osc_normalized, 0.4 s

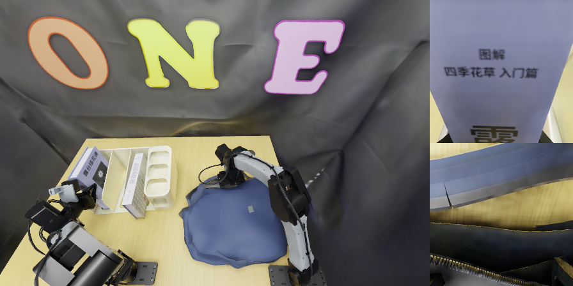R 355 -75 44, 7 1 -100, 24 -97 1, 72. L 261 511 162, 96 9 -26, 13 -99 11, 35. Camera -79 -8 816, 67 1 -74, 2 -100 0

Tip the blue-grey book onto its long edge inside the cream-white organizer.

[0.004, 0.021, 0.348, 0.107, -0.188, 0.001, -0.46, 0.029, -0.024, 0.162, -0.027, 0.348, 0.012, 0.41]
